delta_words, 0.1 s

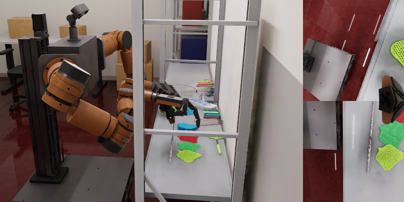R 140 708 1613, 0 100 0, -69 0 72, 112, tips -94 -59 161, -150 -178 146, -125 -198 142, -37 -90 43, -19 -109 34. L 98 824 2098, -18 98 -12, 52 20 83, 104, tips -94 61 159, -142 168 142, -119 190 140, -37 90 42, -19 109 34. Camera 851, 0 34 94, 100 0 0

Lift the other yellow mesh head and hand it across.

R right 0 close 1t501500500i499499500m500500500r500500500l500500501 L left 5 down 1 near 1 tipaway 0 close 1t500499500i499501498m499501498r500500501l500500500
